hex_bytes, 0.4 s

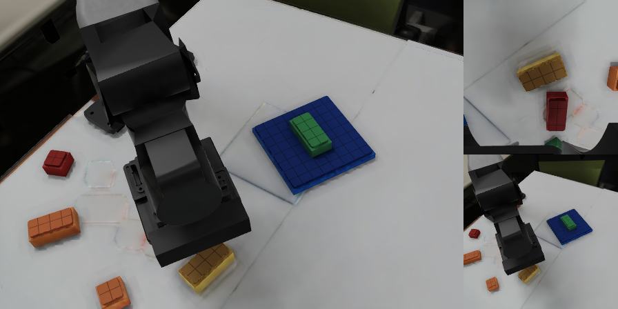R -129 530 366, -1 100 3, -93 0 -36, 54. Camera 605, -10 79 61, 99 12 0

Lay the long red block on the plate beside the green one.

81D86786A8037FD800475
